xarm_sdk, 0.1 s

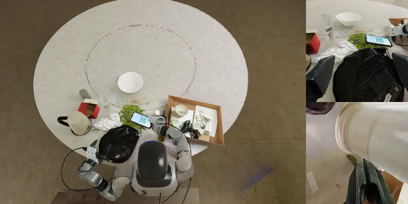R 407 -70 11, 68 -18 -71, 72 -7 70, 0. L 164 289 176, 90 -35 -24, -35 -93 4, 82. Camera -89 9 1140, 48 -1 -88, -1 -100 0
right.set_servo_cartesian([406.9, -70.1, 11.3, 135.7, 5.0, 79.8])
right.set_gripper_position(0)
left.set_servo_cartesian([164.0, 288.7, 175.5, 170.1, -75.7, -11.1])
left.set_gripper_position(850)

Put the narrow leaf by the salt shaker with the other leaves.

right.set_servo_cartesian([407.8, -70.6, 10.7, 135.8, 5.1, 79.9])
left.set_servo_cartesian([164.0, 288.9, 175.7, 170.3, -75.7, -11.3])
